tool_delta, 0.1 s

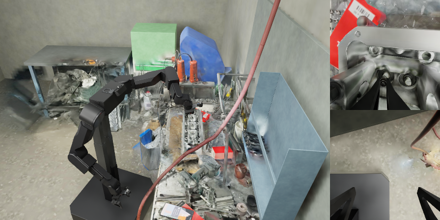R -289 1542 1097, 41 90 -17, -37 0 -93, 99. L 198 1097 1535, 28 94 20, 3 20 -98, 10. Base. Camera 1214, 0 56 83, 100 0 0

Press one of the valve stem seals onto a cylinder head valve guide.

R500500500 L501497496500500500495 B500500500
